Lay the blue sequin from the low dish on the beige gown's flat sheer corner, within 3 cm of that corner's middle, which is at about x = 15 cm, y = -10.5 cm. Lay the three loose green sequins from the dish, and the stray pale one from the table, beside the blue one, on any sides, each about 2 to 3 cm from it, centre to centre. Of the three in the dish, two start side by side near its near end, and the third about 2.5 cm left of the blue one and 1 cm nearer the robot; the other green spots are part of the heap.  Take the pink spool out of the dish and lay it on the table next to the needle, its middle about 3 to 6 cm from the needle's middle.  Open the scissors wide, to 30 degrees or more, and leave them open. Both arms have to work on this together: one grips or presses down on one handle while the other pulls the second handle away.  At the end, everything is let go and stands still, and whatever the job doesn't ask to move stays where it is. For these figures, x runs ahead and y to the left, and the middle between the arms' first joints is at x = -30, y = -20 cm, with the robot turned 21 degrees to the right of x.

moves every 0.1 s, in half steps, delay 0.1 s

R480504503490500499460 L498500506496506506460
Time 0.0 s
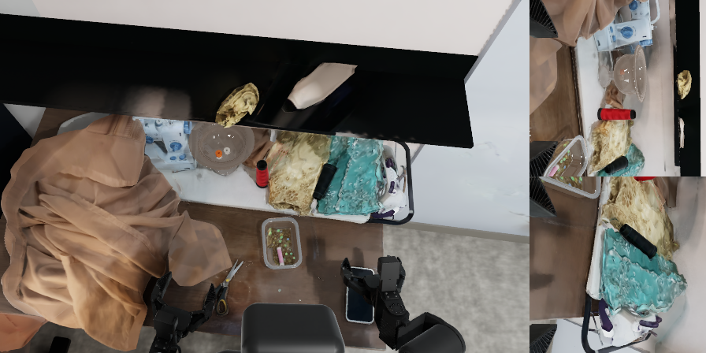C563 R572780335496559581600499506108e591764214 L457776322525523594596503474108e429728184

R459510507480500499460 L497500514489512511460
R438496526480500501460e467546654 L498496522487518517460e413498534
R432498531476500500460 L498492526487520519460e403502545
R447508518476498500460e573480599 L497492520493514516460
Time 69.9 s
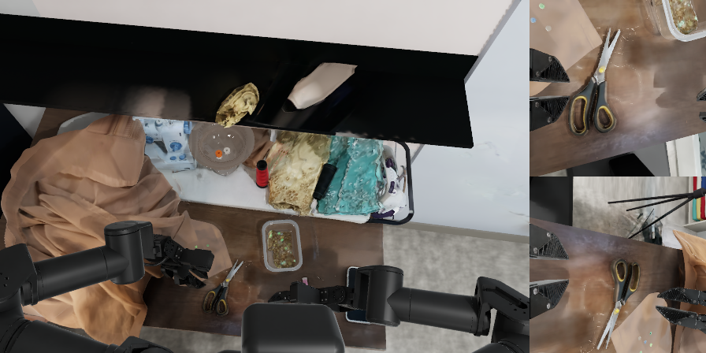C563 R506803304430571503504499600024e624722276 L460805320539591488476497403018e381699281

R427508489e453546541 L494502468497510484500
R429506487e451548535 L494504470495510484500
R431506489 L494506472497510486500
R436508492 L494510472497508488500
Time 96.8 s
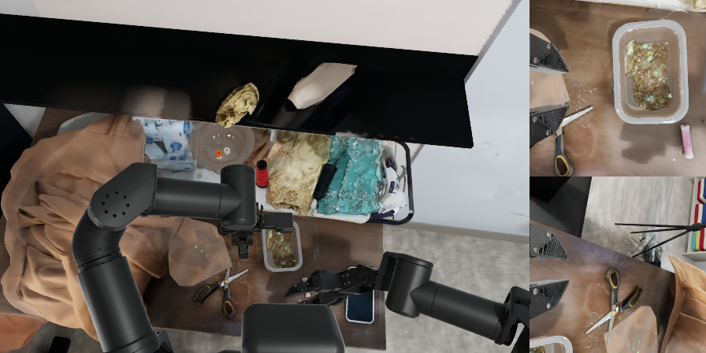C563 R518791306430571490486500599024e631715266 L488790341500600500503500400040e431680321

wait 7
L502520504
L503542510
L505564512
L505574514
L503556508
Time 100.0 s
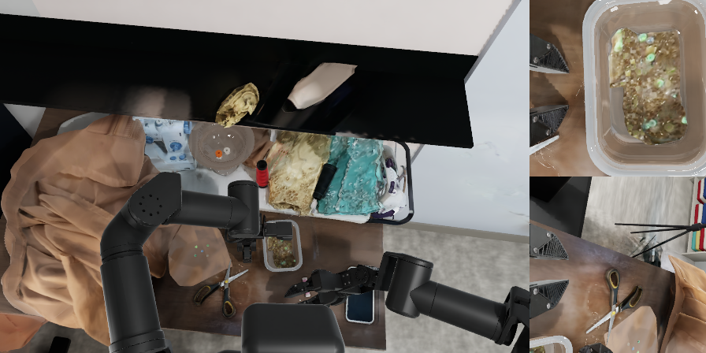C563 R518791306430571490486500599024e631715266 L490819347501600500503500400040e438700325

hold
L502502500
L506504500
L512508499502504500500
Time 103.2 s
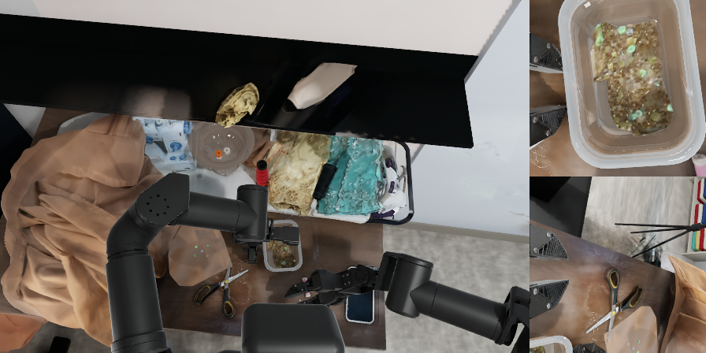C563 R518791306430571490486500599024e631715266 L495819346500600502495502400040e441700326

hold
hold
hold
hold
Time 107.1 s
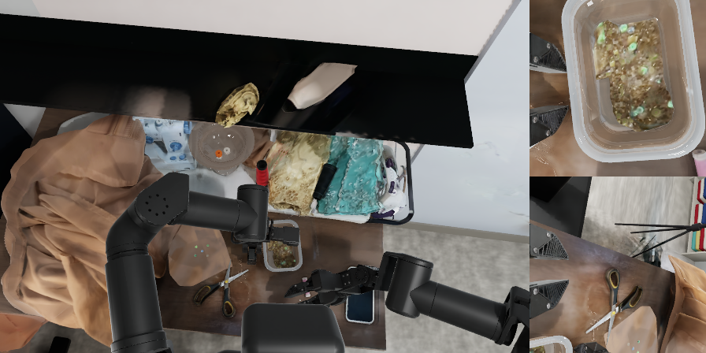C563 R518791306430571490486500599024e631715266 L494816345499600501495501400040e440698326

L488412505
L478412504
L474412504
L476426504
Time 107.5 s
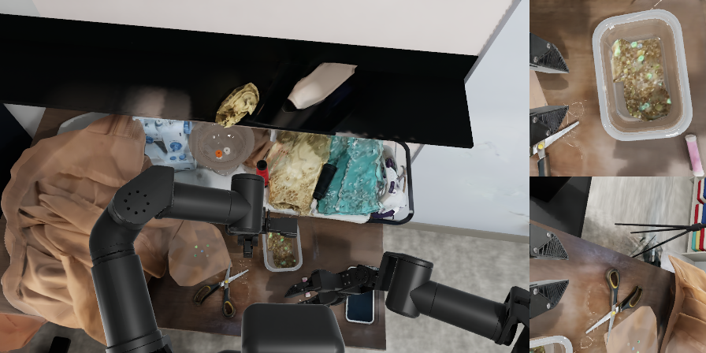C563 R518791306430571490486500599024e631715266 L491800346499600501495501400040e435688324

L482438505
L490466501
L498486502
hold
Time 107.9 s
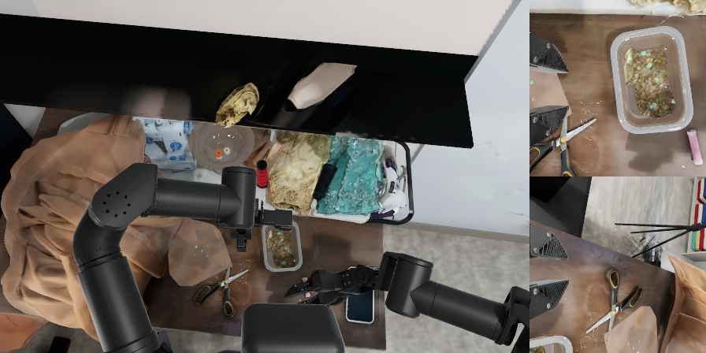C563 R518791306430571490486500599024e631715266 L488791346500600502495502400040e430681321

hold
hold
hold
hold
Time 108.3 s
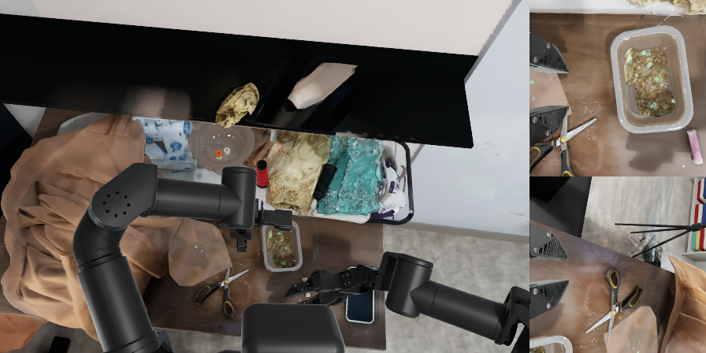C563 R518791306430571490486500599024e631715266 L488791346500600502495502400040e430681321

hold
hold
hold
hold
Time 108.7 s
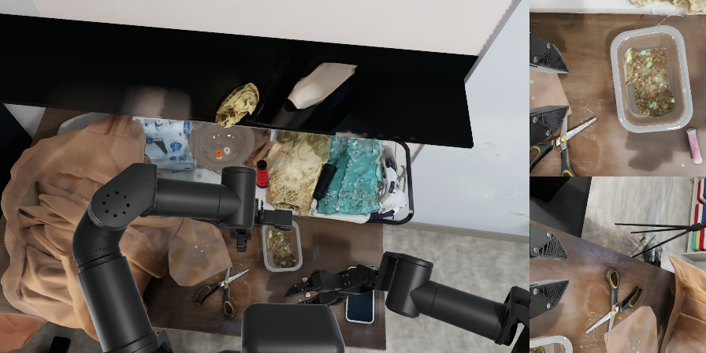C563 R518791306430571490486500599024e631715266 L488791346500600502495502400040e430681321

hold
hold
hold
hold
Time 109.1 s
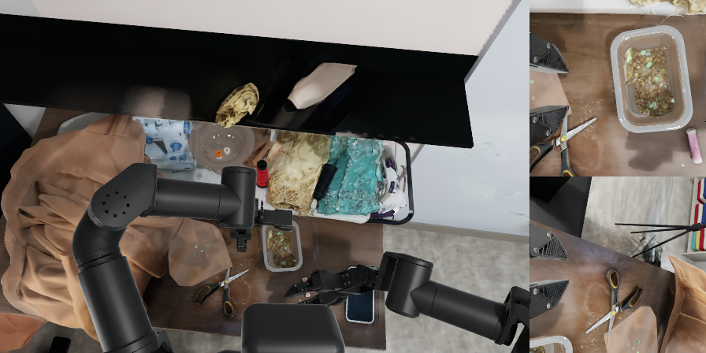C563 R518791306430571490486500599024e631715266 L488791346500600502495502400040e430681321

hold
hold
hold
hold
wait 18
done
